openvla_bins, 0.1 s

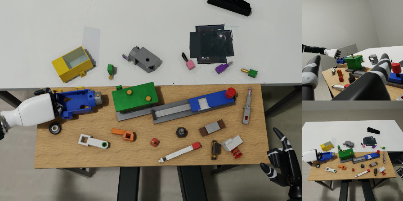R 311 124 855, -80 -59 -15, 45 -73 51, 98, tips 13 37 187, 33 150 185, 7 87 132, -14 98 127, -34 112 121. L -308 10 1006, 21 -24 95, 95 -16 -25, 3, tips 12 109 176, 2 126 192, 15 94 146, 37 102 140, 57 114 131. Camera 1017, 0 -29 -96

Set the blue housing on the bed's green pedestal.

128 128 128 128 128 128 255 128 128 128 128 128 128 128 128 128 128 128 128 128 128 128 134 123 112 128 128 128 0 128 128 128 128 128 128 128 128 128 128 128 128 128 128 128
